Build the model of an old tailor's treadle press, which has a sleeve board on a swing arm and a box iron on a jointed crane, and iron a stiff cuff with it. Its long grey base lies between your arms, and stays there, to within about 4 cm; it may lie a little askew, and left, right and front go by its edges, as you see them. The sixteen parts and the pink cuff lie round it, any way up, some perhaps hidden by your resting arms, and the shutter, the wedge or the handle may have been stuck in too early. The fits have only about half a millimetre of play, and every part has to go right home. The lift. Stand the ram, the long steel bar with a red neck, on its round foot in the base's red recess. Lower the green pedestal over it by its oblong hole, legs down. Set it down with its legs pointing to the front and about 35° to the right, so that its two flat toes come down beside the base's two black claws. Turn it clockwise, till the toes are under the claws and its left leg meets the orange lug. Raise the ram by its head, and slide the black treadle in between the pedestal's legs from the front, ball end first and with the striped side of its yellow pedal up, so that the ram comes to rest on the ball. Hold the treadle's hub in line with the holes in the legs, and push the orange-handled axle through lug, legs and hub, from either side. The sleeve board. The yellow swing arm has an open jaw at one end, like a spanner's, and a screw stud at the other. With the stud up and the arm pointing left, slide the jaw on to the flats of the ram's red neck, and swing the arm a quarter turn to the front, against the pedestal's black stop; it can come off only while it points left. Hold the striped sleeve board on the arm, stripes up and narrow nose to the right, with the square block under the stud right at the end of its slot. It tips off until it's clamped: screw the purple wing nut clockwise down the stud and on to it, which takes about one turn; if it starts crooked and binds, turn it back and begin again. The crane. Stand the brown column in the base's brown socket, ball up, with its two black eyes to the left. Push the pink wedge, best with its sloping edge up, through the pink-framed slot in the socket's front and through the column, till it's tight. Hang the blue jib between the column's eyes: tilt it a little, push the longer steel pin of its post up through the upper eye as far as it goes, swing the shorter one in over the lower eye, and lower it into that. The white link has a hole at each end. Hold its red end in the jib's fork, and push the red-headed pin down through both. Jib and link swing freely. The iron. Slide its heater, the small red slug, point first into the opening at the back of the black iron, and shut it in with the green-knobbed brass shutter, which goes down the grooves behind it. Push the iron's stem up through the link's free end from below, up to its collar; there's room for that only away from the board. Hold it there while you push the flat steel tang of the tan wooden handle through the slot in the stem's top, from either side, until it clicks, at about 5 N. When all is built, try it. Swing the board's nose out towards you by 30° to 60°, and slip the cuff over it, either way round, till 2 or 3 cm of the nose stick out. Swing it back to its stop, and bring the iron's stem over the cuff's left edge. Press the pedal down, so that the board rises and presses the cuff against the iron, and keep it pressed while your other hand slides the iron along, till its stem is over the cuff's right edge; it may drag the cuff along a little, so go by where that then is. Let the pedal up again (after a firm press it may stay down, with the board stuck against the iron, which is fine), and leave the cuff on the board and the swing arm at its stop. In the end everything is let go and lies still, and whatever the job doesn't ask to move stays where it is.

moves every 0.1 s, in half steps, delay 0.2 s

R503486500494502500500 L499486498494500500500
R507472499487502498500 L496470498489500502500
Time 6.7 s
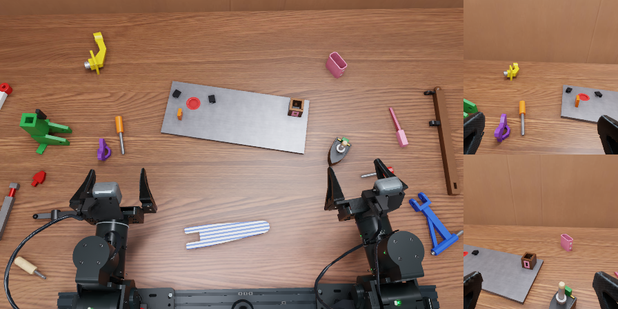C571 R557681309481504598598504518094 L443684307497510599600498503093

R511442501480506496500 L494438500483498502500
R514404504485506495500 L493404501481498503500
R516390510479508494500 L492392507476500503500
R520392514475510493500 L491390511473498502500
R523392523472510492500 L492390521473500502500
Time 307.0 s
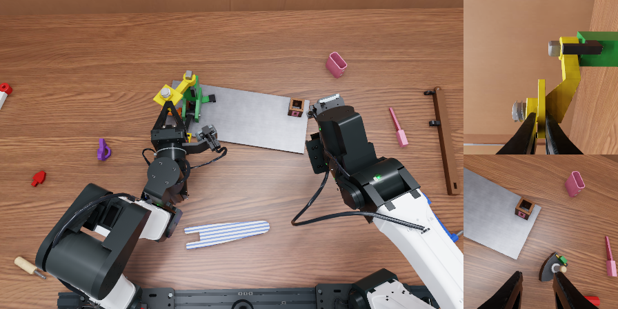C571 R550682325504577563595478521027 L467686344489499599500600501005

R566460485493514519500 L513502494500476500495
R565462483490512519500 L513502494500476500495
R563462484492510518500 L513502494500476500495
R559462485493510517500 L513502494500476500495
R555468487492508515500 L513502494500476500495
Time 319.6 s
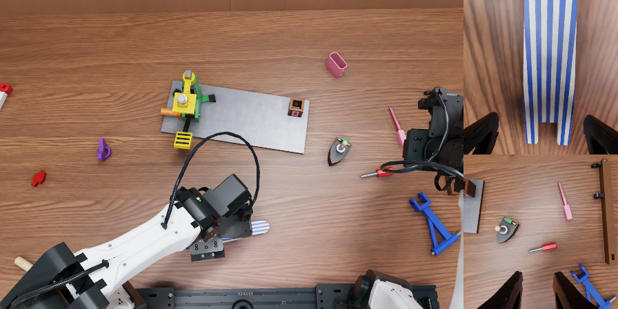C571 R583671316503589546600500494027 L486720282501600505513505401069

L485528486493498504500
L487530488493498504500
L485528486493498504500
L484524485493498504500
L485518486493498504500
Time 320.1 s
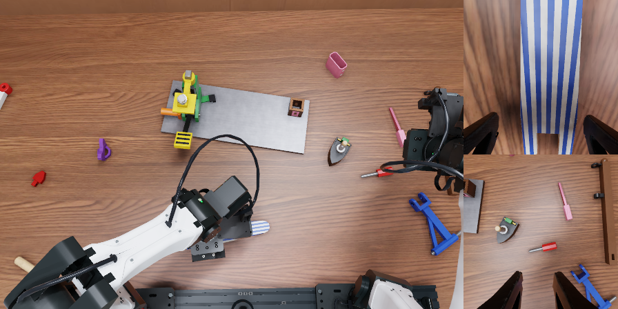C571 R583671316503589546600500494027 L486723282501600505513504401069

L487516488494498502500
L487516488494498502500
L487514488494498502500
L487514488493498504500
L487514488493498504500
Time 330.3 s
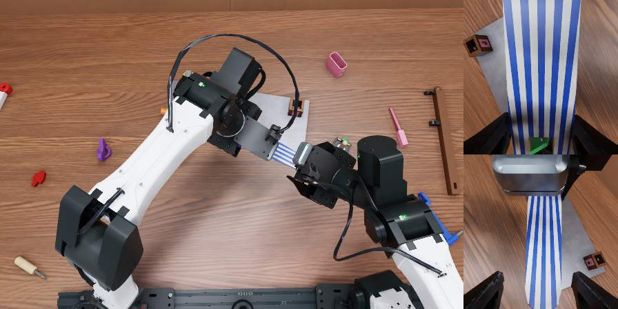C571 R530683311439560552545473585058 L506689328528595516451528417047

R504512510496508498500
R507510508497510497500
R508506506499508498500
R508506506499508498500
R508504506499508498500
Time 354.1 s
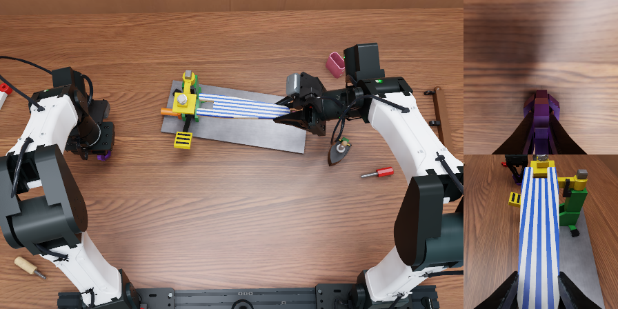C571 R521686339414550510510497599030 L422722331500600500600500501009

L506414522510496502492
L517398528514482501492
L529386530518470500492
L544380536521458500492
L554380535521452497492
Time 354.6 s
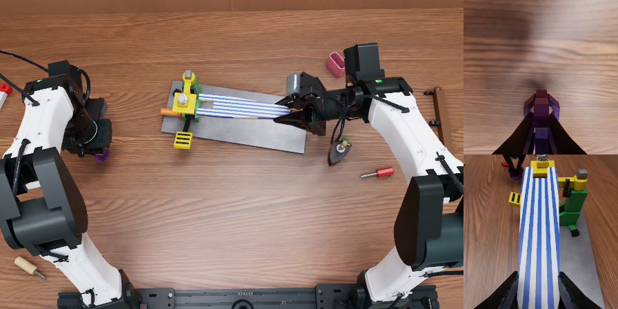C571 R521686338414550510510497599030 L423713329501600493600500508009

L562386534520448493492
L563390530520446493492
L565394528519446491492
L565396526519446491492
L564400524519444491492
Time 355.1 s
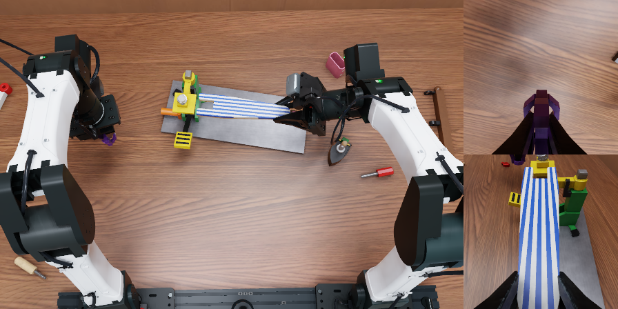C571 R521686338414550510510497599030 L433697333503600497593499537008

L564404521519444491492
L565408520518444490492
L564412518518444490492
L563420517518444490492
L563426514515444490492
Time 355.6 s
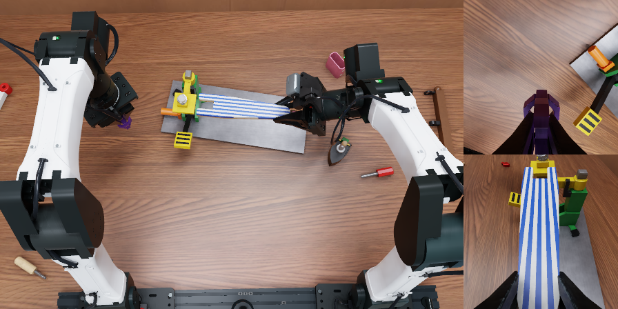C571 R521686338414550510510497599030 L444684337505600504576494565008

L564432513514444488492
L563438514514444488492
L563448511511444488492
L562456510508444488492
L562464513506444489492
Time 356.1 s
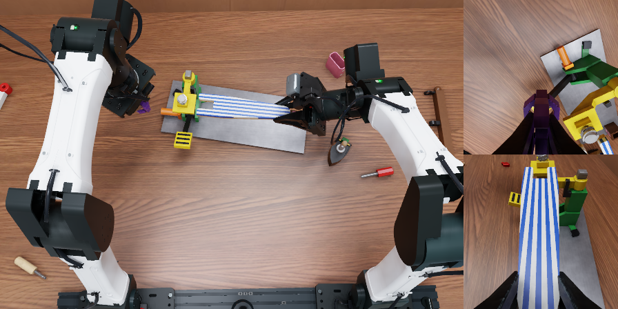C571 R521686338414550510510497599030 L454675340506599512553487584008

L559472512505444488492
L556478512505446490492
L549480510506448492492
L536482508506460495492
L527488506505464496492
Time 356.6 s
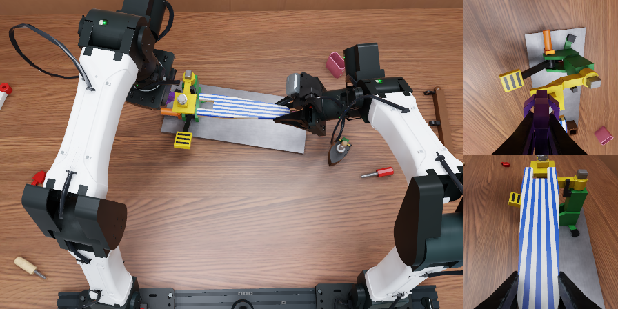C571 R521686338414550510510497599030 L467671342508598517520482596009

L521492508504470499492
L521494511504474499492
L516492510507482499492
L512492508506490500492
L510496505501496502492
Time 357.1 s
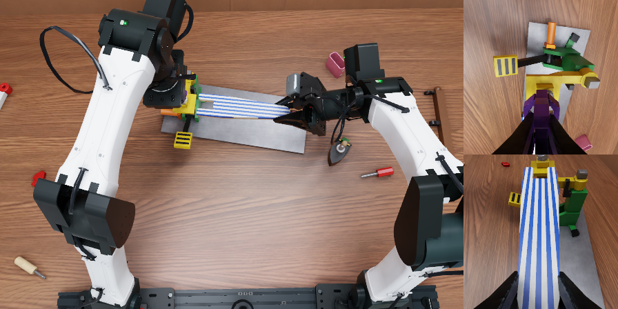C571 R521686338414550510510497599030 L471673343506598517501483599009

L508502503497498503492
L508506503495500504492
L510498502
L508490501
L507482499506502500492
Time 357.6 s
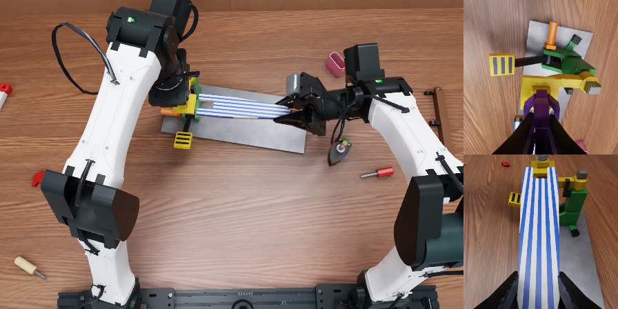C571 R521686338414550510510497599030 L472675344505599514499486599009

L506482500506502500492
L506482498
L506482498
L506482498
L506482498
L506482498
L504482499
L506482498
L506482498
L506482498
L506482498
L506482498
L506482498
L506482498
L504482499506502500492
L502486499
L500486500
L500486500
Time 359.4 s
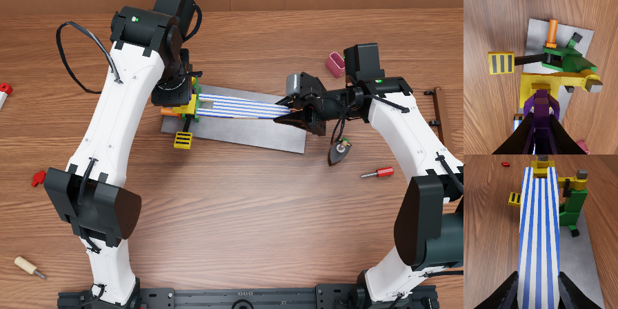C571 R521686338414550510510497599030 L473675344505599514499486599009

L500486500
L499486498
L499488498
L500490497
L500490497
L500496497497498503492
L502502499493498504492
L505508503490498504492
L504516505493498504492
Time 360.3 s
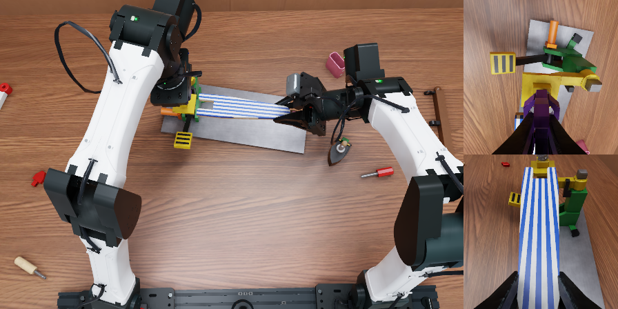C571 R521686338414550510510497599030 L473674344504599513499487599009

L504514505
L501506502
L501504502
L502504499
L500504500
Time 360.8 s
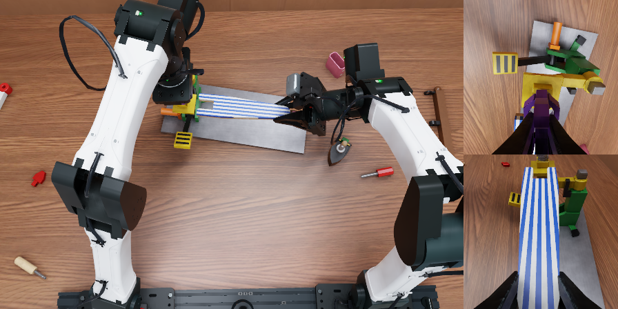C571 R521686338414550510510497599030 L473675344503599510498490599009

L502504499
L502504499
L502504499
L502504499
L502504499
L502504499
L500504500
L500504500
L502504499
L500504500
L500504500
L502504499
L500504500
L502504499
L502504499
L500504500
hold
L502504499
L500504500
L501508502
L501514502
L501516502
L500520500
L500520497
L500518497
L500512497
L499508496
L499506496
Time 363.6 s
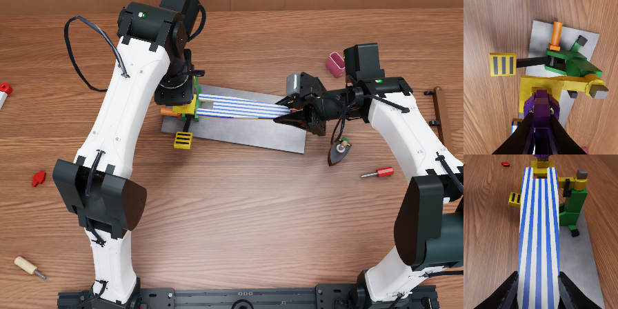C571 R521686338414550510510497599030 L473678345503599510498490600009

L499506496
L499504496
L500500500
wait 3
R494500502
R488500505
R488500505
R487500506
R483502507497498500490
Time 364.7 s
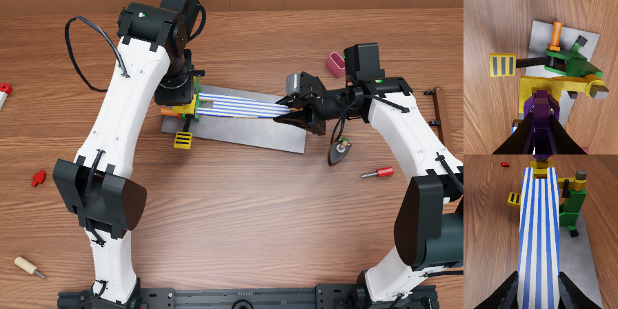C571 R521686339414550510510496599030 L473678345503599510498490599009

R483502507
R481502511500498500490
R479496516
R482492516
R486494515
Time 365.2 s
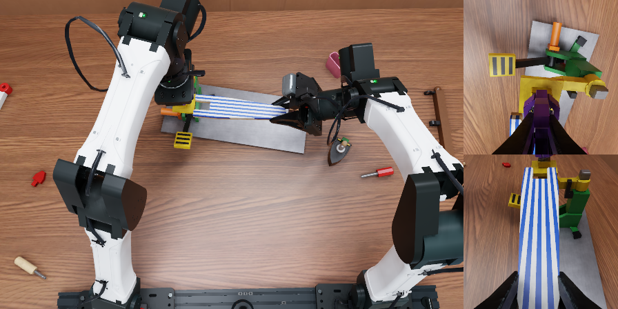C571 R519687339414550509509498600030 L473678345501599510498490599009

R486492515 L506502498
R486492515 L506502498
R488492513 L504502499
R488492513 L503502497
R488492513 L503502497
R488492513 L503502497
R488492513 L503502497
R489494512 L505502496
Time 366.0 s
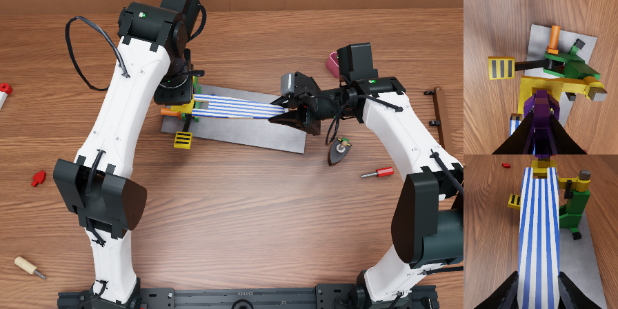C571 R519687339414550509509498600030 L472678345500599511498489599009

R491494508 L507502496498500494492
R491494508 L509502495498500494492
R491494505 L509502495498500494492
R491494505 L509502495498500494492
R491494505 L509502495498500494492
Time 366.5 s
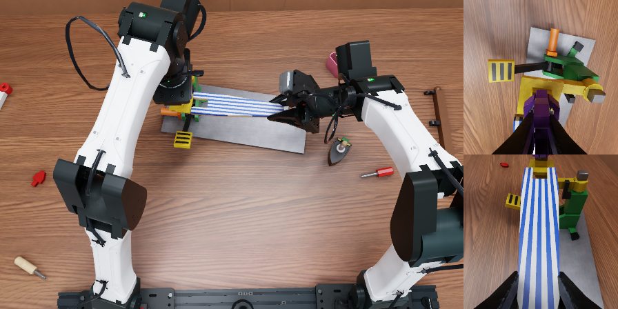C571 R518687340414550509509498600030 L472678345499599511498489599009

R491494505 L509502495498500494492
R491494505 L509502495498500494492
R491494505 L509502495498500494492
R491494505 L509502495498502494492
R493494504 L509502495498502494492
R491494502 L507502496498502494492
R491494502 L507502496
R491494502 L509502495
R491494502 L507502496
R491494502 L507502496
R491494502 L509502495
R492494499500502500490 L509502495
R492496497499504498490 L507502496
R488494492499506498490 L509502495
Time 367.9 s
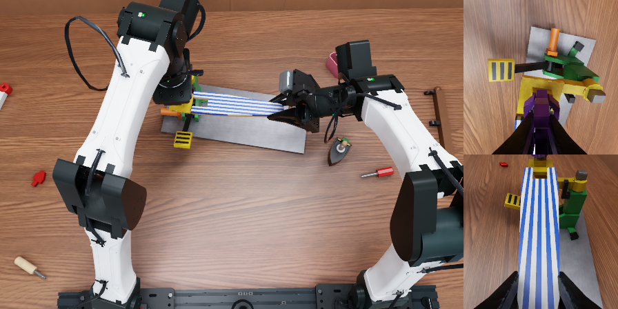C571 R518687341414550510510497599030 L472678345500599511497489599009

R482492486499506498490 L509502495
R484492482 L509502495
R484490479496506498490 L513502494
R483488480497506500490 L516502494498504494492
R486490481 L517502493498504494492
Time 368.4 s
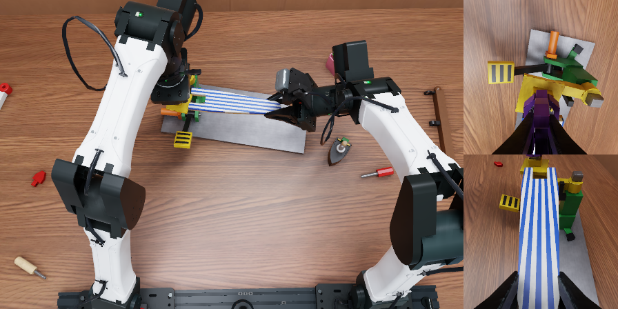C571 R517687341415551513513496599030 L470678346499599511496489599009

R490490482 L522502492498504494492
R492490485 L525502492496504493492
R494490487 L525502492496506493492
R494490487 L525502492498506491492
R495490486 L526502490498506491492
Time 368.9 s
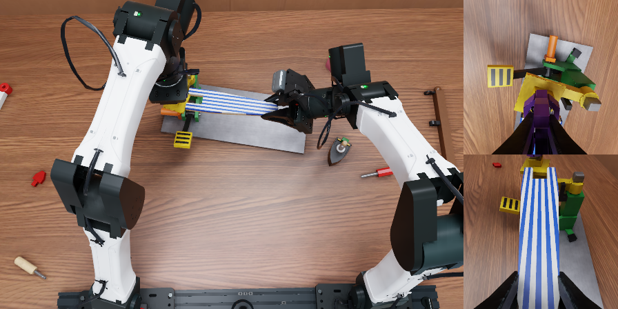C571 R515687341415551513514498599030 L469678346498599511496489599009

R494490487 L526502490498506491492
R497490487 L526502490498506491492
R497490487 L526502490498506491492
R508496491 L526502490496506490492
R519502491499502498490 L526502490496506490492
R521500484499504498490 L526502490498506491492
R520498477500508500490 L525502492498506491492
R516498470500512500490 L522502492498504494492
R512496463500516500490 L520502493498504494492
R507494462498518501490 L517502495
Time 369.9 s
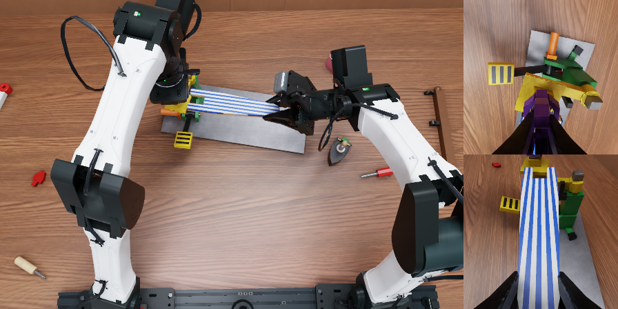C571 R516687339416551516517497599030 L471678345500599510496490599009

R501494462496516501490 L514502495
R500494463494514502490 L512502495
R501494470496508501490 L510502496
R499494472497508503490 L512502495
R498494470498506504490 L512502495
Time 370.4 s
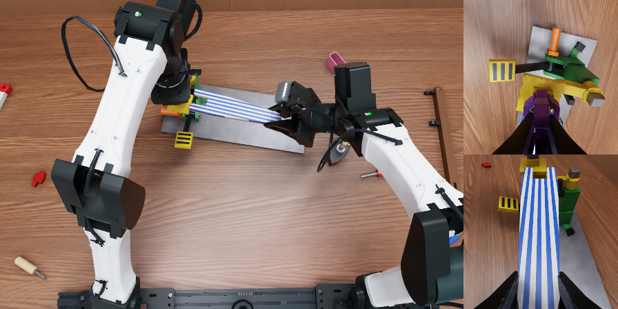C571 R517687336418551525526496596030 L471678345501599510496490599009

R497492466498508504490 L510502496
R498492470497506503490 L510502496
R499492474 L510502496
R500494479 L510502496
R498494480 L510502496
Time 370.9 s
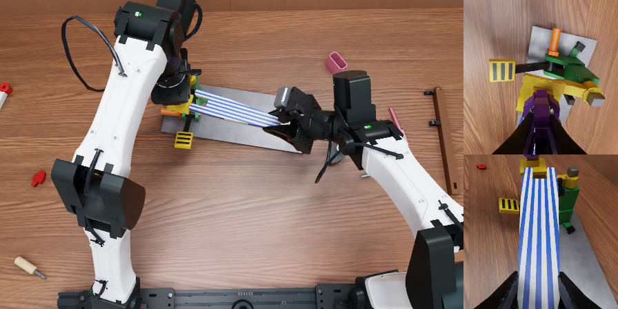C571 R517687333419551528531496595030 L471678345501599510496490599009

R498494480 L510502496
R500494482 L510502496
R500494482 L510502496
R500494482 L510502496
R500494482 L510502496
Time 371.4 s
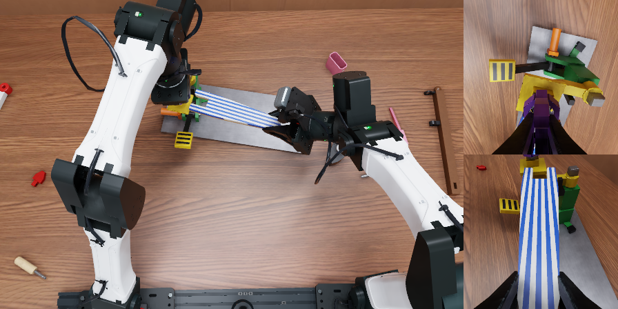C571 R516687333419551528531497595030 L471678345501599510496490599009

R500494482 L510502496
R500494482 L510502496
R498494483 L509500498
R497496487 L506500498
R496498493 L506500498
R502502496
R507506502 L489500502
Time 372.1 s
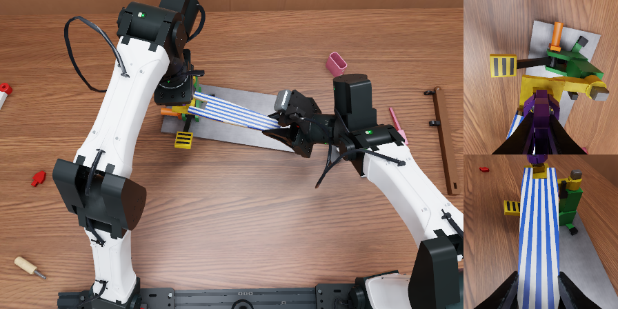C571 R515685331418550527530497595030 L474678344504599509498491600009

R507506502 L489500502
R508506503 L489500502
R510506502 L489500502
R510506502 L489500502
R508506503 L489500502
R508506503 L489500502
R510506502 L490500504
R508506503 L490500504
R508506503 L490500504
R510506502 L490500504
R500504506 L490500504
R492504507 L490500504
R491502508 L491500502
R492504509 L491500502
R491504514 L491500502
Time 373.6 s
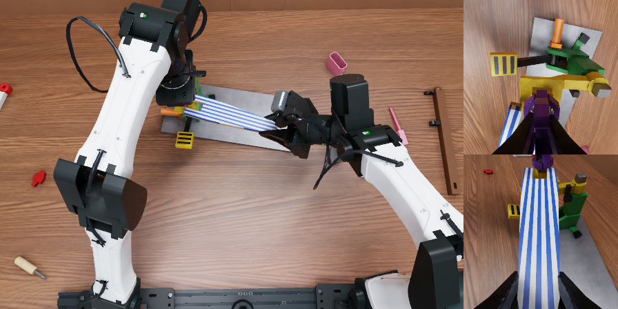C571 R514685330418550527529497596030 L474678344503600509498491600009

R491506514 L493500501
R488506516
R486508518
R486508518
R490508516 L504500499
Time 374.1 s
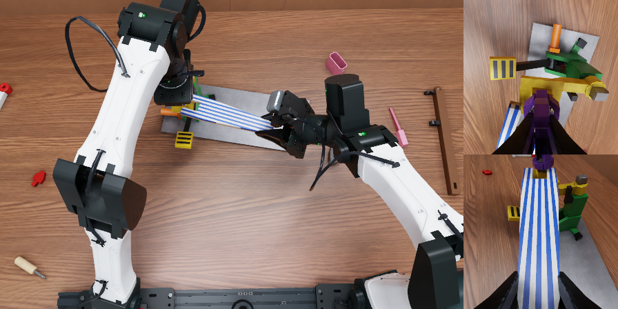C571 R512685331418550527530497595030 L472678345501600510497490599009

R493508517 L509500498
R495506515 L510500496
R495508515 L510500496
R495506515 L510500496
R496506517 L510500496
R496506517 L510500496
R495506515 L510500496
R500504516502498499490 L510500496
R508502515499494498490 L510500496
R508502522499490498490 L510500496
R509504529502486499490 L510500496
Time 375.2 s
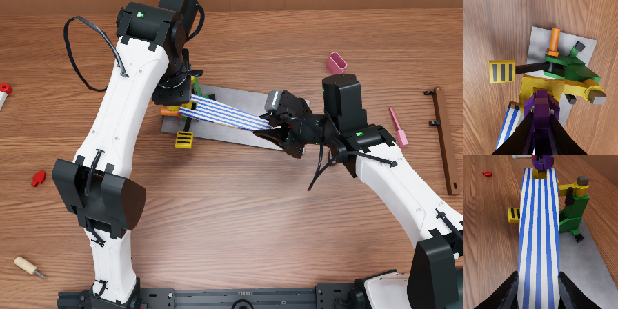C571 R511685331418550527530498595030 L472678345500599510497490599009

R508504527504490499490 L509500498
R505504527506490500490 L509500498
R507504529504490499490 L509500498
R507504529504490499490 L509500498
R505504530507490499490 L509500498
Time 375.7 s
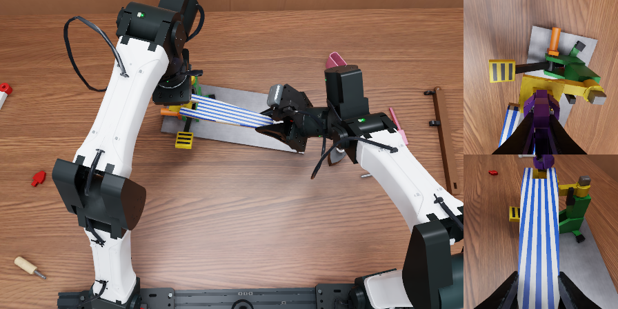C571 R512685333416550521524500597030 L472678345501599510497490599009

R506504532507490499490 L509500498
R506504532506490498490 L509500498
R505504527504494499490 L509500498
R501504523506496498490 L507500499
R502504520 L506500498
